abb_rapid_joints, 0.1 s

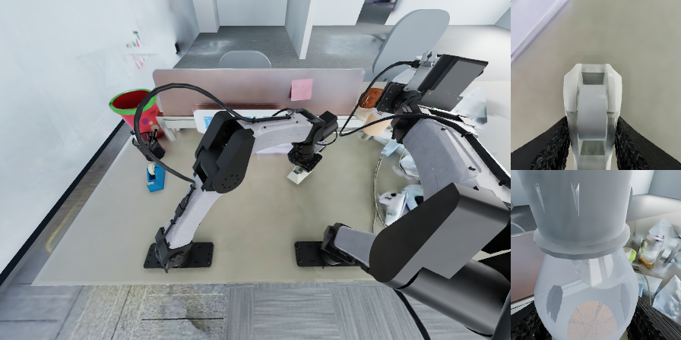R joints -29 68 57 -3 -5 -1, 364 -415 321, 89 -40 -23, -41 -91 0, 60. L joints -56 133 116 -57 -2 -11, 300 -194 61, 18 -21 -96, -71 -71 2, 42. Camera -77 -4 558, 59 0 -81, -1 -100 0
T_ROB_R: MoveAbsJ [-29.2,67.6,57.3,-2.6,-5.2,-1.3], vmax, fine, tool0;
T_ROB_R: g_MoveTo 60.3;
T_ROB_L: MoveAbsJ [-55.7,132.6,115.7,-56.5,-1.8,-10.7], vmax, fine, tool0;
T_ROB_L: g_MoveTo 42.4;

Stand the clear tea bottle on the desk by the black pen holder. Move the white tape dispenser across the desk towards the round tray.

T_ROB_R: MoveAbsJ [-29.5,67.8,57.4,-0.4,-5.5,-0.9], vmax, fine, tool0;
T_ROB_R: g_MoveTo 20.2;
T_ROB_L: MoveAbsJ [-55.7,131.8,115.7,-54.8,-3.9,-10.9], vmax, fine, tool0;
T_ROB_L: g_MoveTo 0.3;
